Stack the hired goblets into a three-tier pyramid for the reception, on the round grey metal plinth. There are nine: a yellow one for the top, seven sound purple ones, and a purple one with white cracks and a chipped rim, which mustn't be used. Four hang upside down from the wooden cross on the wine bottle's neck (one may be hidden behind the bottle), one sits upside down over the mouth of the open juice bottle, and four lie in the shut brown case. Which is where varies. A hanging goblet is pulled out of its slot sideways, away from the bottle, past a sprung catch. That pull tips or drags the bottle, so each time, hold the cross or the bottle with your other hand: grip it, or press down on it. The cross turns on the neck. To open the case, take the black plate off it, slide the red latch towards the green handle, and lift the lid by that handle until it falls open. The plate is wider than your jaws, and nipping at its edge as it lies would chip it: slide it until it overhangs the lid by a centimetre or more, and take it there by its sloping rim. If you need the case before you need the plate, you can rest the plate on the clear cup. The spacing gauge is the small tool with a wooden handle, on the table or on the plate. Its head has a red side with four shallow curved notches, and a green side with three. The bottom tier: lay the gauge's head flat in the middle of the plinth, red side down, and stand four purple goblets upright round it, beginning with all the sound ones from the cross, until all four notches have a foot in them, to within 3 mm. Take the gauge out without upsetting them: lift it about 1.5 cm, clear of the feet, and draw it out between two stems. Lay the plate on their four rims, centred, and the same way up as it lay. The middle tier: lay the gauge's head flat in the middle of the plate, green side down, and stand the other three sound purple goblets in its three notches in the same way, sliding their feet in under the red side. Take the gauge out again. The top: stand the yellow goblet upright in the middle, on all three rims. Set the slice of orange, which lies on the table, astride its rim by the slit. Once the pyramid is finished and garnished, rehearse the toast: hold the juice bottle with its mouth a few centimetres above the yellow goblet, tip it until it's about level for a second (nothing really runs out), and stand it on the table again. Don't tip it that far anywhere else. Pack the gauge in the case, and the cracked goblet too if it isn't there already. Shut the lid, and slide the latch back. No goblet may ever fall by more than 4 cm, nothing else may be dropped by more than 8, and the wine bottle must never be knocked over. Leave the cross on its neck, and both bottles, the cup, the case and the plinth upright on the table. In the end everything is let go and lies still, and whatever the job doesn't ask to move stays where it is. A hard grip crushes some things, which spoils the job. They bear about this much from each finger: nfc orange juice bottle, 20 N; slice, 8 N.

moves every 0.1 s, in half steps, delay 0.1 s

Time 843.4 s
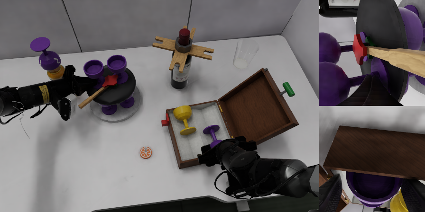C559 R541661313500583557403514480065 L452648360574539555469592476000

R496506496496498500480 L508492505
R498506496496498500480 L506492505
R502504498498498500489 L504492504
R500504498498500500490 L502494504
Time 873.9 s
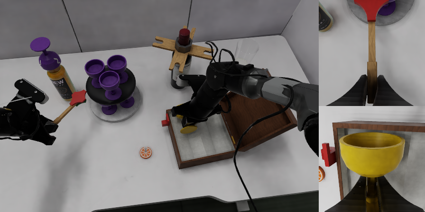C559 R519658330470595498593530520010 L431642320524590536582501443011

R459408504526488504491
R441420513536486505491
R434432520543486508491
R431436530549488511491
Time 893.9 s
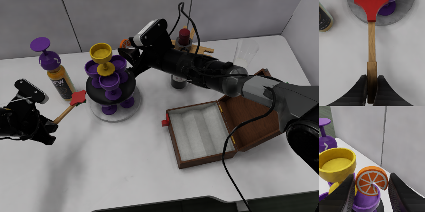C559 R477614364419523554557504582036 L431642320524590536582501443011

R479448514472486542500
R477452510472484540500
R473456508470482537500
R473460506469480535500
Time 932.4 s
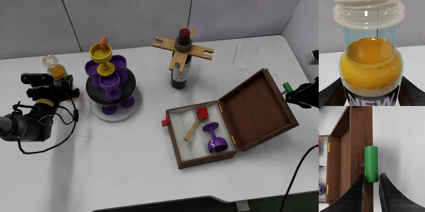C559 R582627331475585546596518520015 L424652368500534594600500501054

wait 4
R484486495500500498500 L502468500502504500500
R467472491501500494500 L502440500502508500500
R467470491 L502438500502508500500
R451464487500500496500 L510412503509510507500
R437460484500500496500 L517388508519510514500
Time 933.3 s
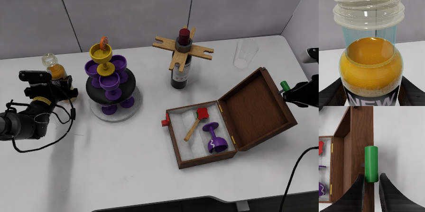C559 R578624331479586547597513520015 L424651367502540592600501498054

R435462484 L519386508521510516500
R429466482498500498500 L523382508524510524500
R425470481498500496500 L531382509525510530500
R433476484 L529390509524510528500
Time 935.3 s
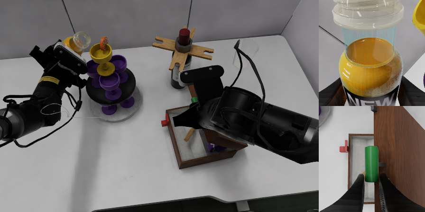C559 R521625319492587549598497521015 L440621367500522597565574483054

R454548494503504490500 L505420507529504533500
R460544496503504492500 L503422506529504531500
R464550497503502492500 L505422507527504533500
R464556497503502490500 L505422507529504535500
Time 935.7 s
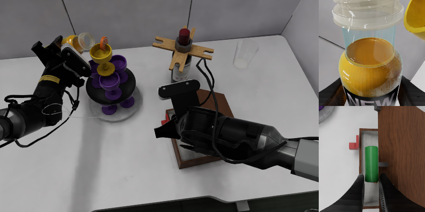C559 R513634317496587550598493521015 L440619368500518598551584485054

R470552497503502490500 L504424504527502531500
R472556499505502490500 L504420504529502535500
R476554500505502492500 L504420504529502537500
R484542503505502494500 L504422504527502531500
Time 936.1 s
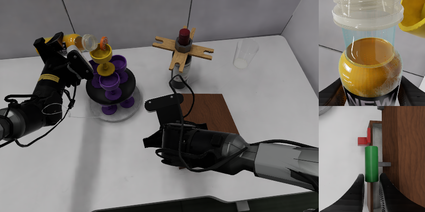C559 R508644316500586550597488521015 L440617368499514599534593487054

R488534503504502496500 L504420502527504535500
R492530503502502496500 L504416502529504539500
R494520503 L502418502527502531500
R496518504 L502418500525502530500
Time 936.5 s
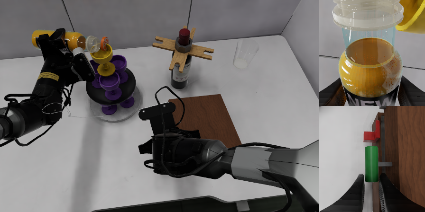C559 R506651316502586551597486521015 L440614369500510599516598490054

R496518504504502496500 L502420498524502528500
R496518504 L502422498523500530500
R498510504 L502426498522500522500
R498508504 L500432498521500512500
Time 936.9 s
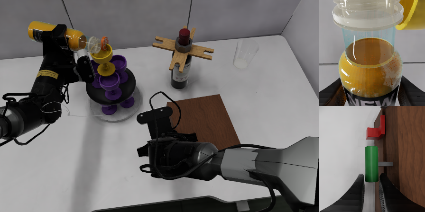C559 R505654316504586551597484520015 L441611369501507600500600493054

R498508504 L498436498520500504500
R498512504 L498438498518500500500
R498512504504502498500 L500438498518500500500
R497510506 L500440498518500500500
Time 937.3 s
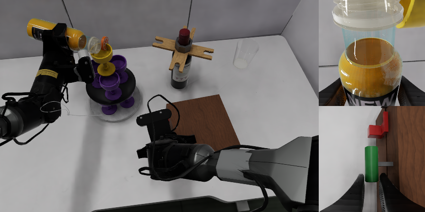C559 R505657315504586551597483520015 L441610369500506600497600494054

R499502506 L500446498518500500500
R500500504 L500460498514500499500
R500500504 L500478500508500501500
R500500504 L500494500
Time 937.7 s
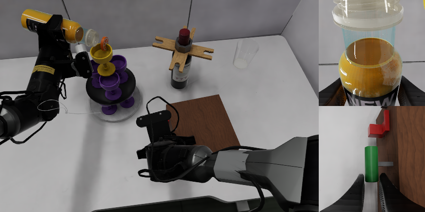C559 R505658315504586552597483520015 L440603369500499600497600501054

R500500504
R500500504
R500500504
R500500504
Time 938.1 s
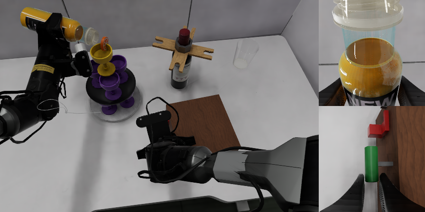C559 R505658315505585552597483519015 L441602369500498600497600502054

R500500504
hold
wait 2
R498500502500500500514 L500506500499500494500
R498500502500500500511 L498510500497500490500
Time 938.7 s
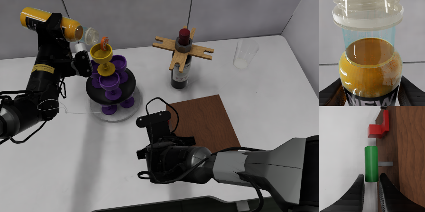C559 R505658316505585552597483519015 L441602369500498600497600502054

R498496502500500500505 L498514500496500482500
R500492502 L498518500496500478500
R503478492 L498524500492500473500
R504464480 L496530500491500469500
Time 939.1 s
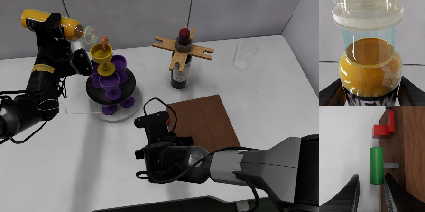C559 R503658316504585552597483520025 L441602369501498600503600502054

R512458481498502500500 L498536500489500465500
R517462486 L498540500487500463500
R532470499492502499500 L498544500486500461500
R545476510490502499500 L498544500486500461500
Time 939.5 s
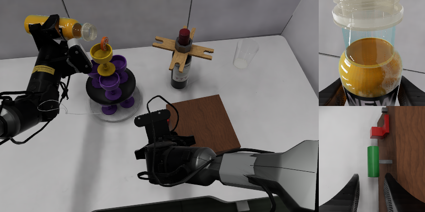C559 R504654314503585553597484520025 L441603369501499600520598501054

R566476520488504501500 L498544500484498458500
R580478523486504503500 L498544500484498458500
R571482518488502503500 L498540498485498465500
R569480516489500505535 L498538498485500466500
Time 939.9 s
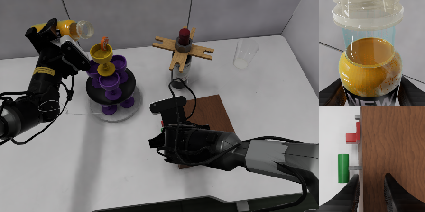C559 R514648319504588548597486519025 L440606369500503600542591497054

R571478516491498507535 L498538498485500468500
R579476517491498509521 L498538498485498466500
R555484509493498507500 L498532498488498477500
R554484505495498510500 L496532498488498477500
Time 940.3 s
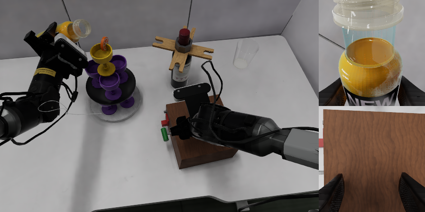C559 R526644323501590544598489519059 L440609369500507600557582494054

R562482504499498512500 L494532497488498473500
R576476507499498512500 L492536497485498468500
R552484503499498508500 L494532497488498477500
R552482499501498508500 L492534497488498477500
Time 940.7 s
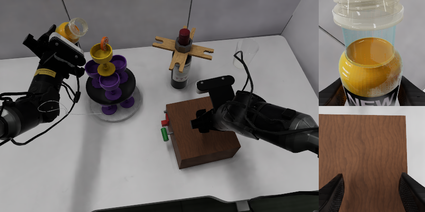C559 R536641325497590544598494519059 L440610369500510599567573492054

R560480497505498511500 L492536497488498475500
R576476499509498513500 L490540497485498470500
R551484497507498509500 L492536497486498479500
R549482494509498507500 L488542497486498475500
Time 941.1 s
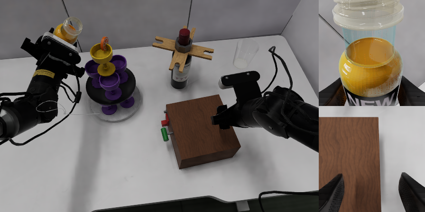C559 R547637325493588546598498519059 L439612368501513599577564491054

R559478493511500507500 L482546496485498470500
R557480493513500507500 L482546498485498470500
R553480491514500505500 L476554498483496466500
R549482490516500505500 L472562497482496460500
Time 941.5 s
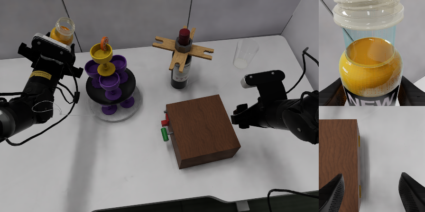C559 R557634325491585551598499519059 L436615368501516599585551490054

R533486493512500505500 L466574499480494454500
R512494495506498505500 L462582499478494452500
L462594499478494452500
R496498498 L462602497478492454500
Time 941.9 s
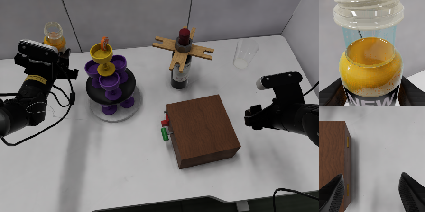C559 R562632324491583555598499519059 L431622369502523597595529491054

R496498498 L474580496483494466500
R496498498 L478578496484494472500
L478582498486492473500
L480576498490492475500
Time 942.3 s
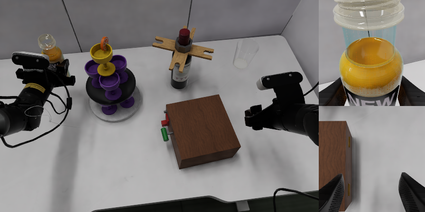C559 R562632324489583555598500519059 L427634368504530595599510493054

L484574497491492483500
L490568495493492489500
L492560495495492493500
L493556493495492493500
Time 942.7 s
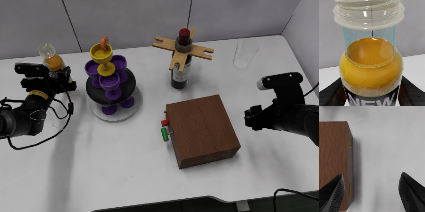C559 R562632324489582556598500519059 L425643369503532595600502496054

L493548493494492495500
L497542494496494498500
L499536492496494498500
L499532492496496498500
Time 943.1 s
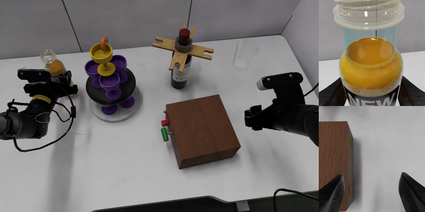C559 R562632324489582556598500519059 L424648369501532595600500499054

L499526492494496499500
L497522492494496499500
L497520492494498499500
L499520492494498499500
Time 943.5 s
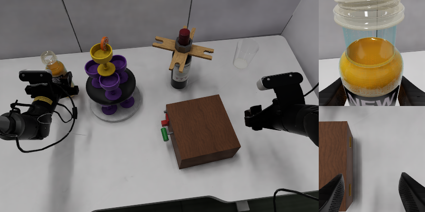C559 R562632324489582556598500519059 L424649369500532595600500500054

L499520492494498499500
L499518492
L499514494496498500519
L500508496498500500519
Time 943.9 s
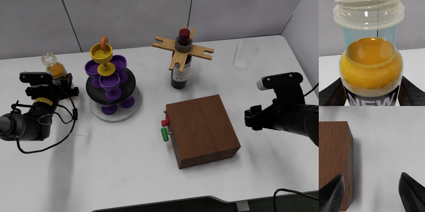C559 R562632324489582556598500519059 L424651368500533595600500500057

L500510496496500500511
L500514496494500499500
L500516496494500499500
L500514496494500499500
L500512496
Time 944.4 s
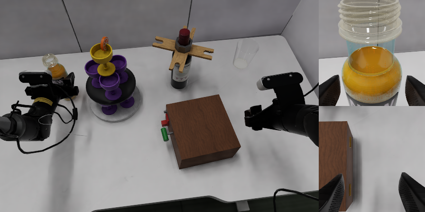C559 R562632324489582556598500519059 L423650369500531595600500501072

L500512496
L501502470
L501492442496500500500
L503482422
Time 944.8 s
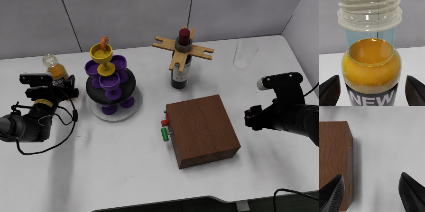C559 R562632324489582556598500519059 L424652366500535594600500501072

L507466418502504500500
L507468444506504501500
L528466460506512503495
L549462468503520506495
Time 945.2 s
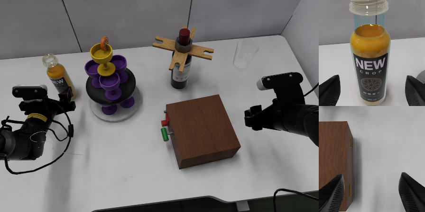C559 R562632324489582556598500519059 L424649354500536593600500500071

L570460464503528508492
L580466461501532510492
L574478463501530512492
L576486463501532512492
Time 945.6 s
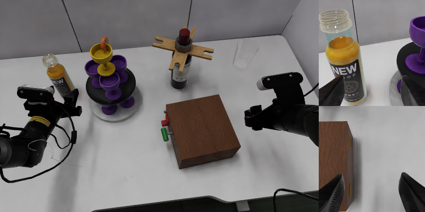C559 R562632324489582556598500519059 L435643349512535593599503486060

L578488461501534512492
L567492466501530512492
L569496466501530512492
L575502467503534512492
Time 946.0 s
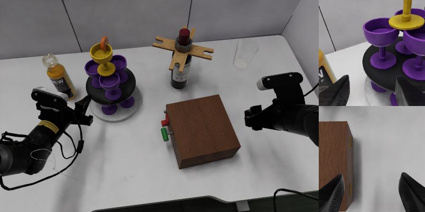C559 R562632324489582556598500519059 L446641344526536590595509469049

L563502472503528510492
L569506470503532510492
L573508469503534510492
L563508474503528508492
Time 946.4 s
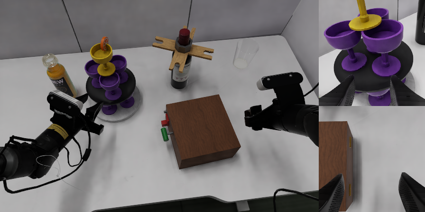C559 R562632324489582556598500519059 L457642339538537585588514454037

L567514472503532510492
L571522470503534510492
L560520475503530508492
L566520476505532509492
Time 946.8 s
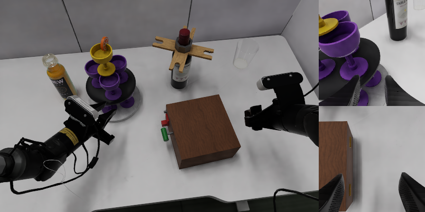C559 R562632324489582556598500519059 L468645334550540577578519440026

L572520478507534509492
L564516482507530507492
L568522480508532505492
L572528478508534505494
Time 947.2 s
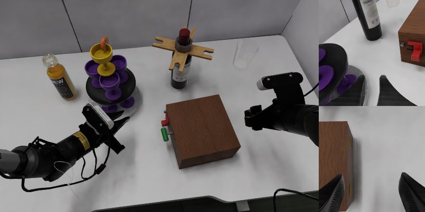C559 R562632324489582556598500519059 L478649330560541568566523428014

L564524482508530505495
L560524483508528503495
L554522485508524503495
L549522486506522501500
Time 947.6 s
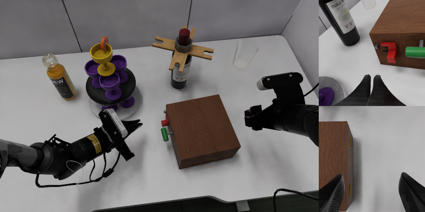C559 R562632324489582556598500519059 L487654327569542559553527419002

L543518488506520501500
L531512493506516499500
L527508494504512498500
L522508496504510498500
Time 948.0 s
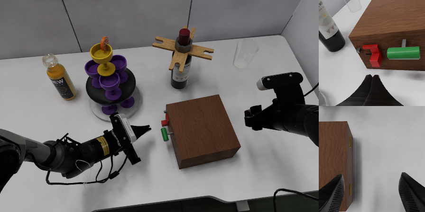C559 R562632324489582556598500519059 L493658325573542553545529415000

L522508496504510498500
L520508496504510498500
L520506496504510498500
L520506496504510498500
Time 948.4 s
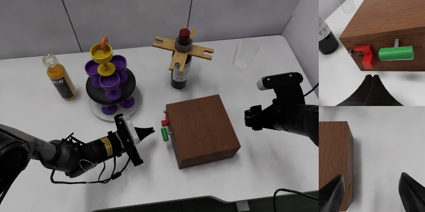C559 R562632324489582556598500519059 L495659324575542551541529414000

L518504496504508498500
L514502497504506498500
L510498499502504496500
L508496501
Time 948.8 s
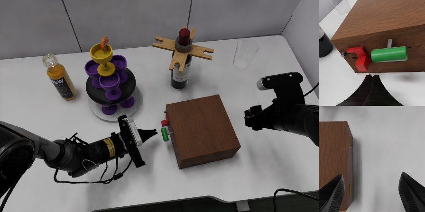C559 R562632324489582556598500519059 L497661323577543548538530413000

L506496501
L506496503
L506496503
L504498502
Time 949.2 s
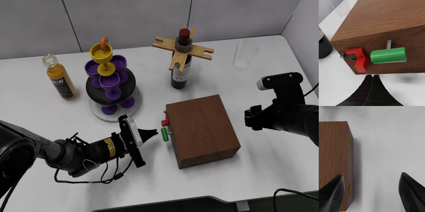C559 R562632324489582556598500519059 L497661323577542548538531413000

hold
hold
hold
hold
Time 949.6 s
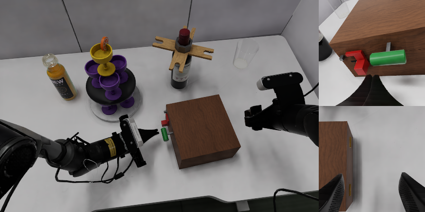C559 R562632324489582556598500519059 L498661323578541548537531412000

L513508509
L528514519500496500500
L540520524
L542522524
L525520516
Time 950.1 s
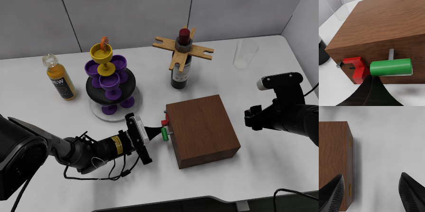C559 R562632324489582556598500519059 L503662326578539548538531413000

L509514507
L501508510
L496506518
L494504524
